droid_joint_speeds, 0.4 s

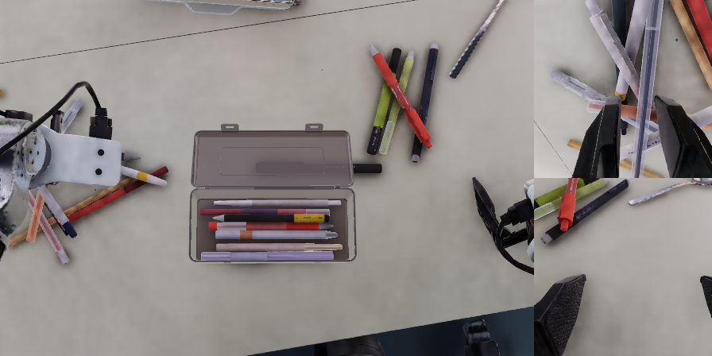R joints 12 -35 -23 0 17 15 37, 275 -320 35, 89 13 -44, 22 -97 15, 82. L joints -75 52 -79 32 -2 6 -65, 362 190 41, 16 -5 -99, -96 24 -17, 24. Camera 142 -15 844, 20 -3 -98, -15 -99 0

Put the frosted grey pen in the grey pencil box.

[0.00, 0.00, 0.00, 0.00, 0.00, 0.00, 0.00, 0.00, 0.00, 0.02, 0.00, -0.04, -0.01, 0.01, 0.01, 1.00]
